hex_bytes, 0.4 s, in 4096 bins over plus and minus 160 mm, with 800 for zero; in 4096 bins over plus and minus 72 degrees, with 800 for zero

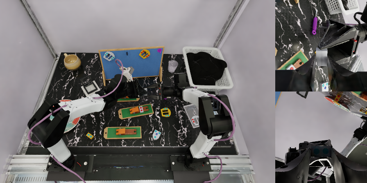R 69 735 465, -91 37 18, 3 49 -87, 38. L 48 724 460, 74 38 56, 63 -68 -38, 19. Camera 889, 2 84 54, 100 -2 0

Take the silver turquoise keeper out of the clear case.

8047F37FE7FA80B7FF66A7EC8147FB7F57F8806E79
